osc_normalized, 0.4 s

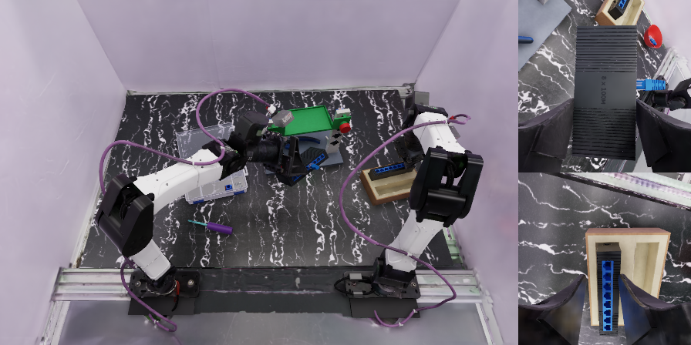R 362 -427 92, 11 -45 -89, -97 -25 0, 38. L 276 -67 197, 28 -82 -50, -61 -55 57, 67. Camera -186 13 939, 51 2 -86, 1 -100 -2

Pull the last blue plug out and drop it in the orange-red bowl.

[-0.001, -0.001, -0.007, 0.000, 0.004, 0.000, 0.12, 0.000, 0.000, 0.000, 0.000, 0.000, 0.000, -0.16]
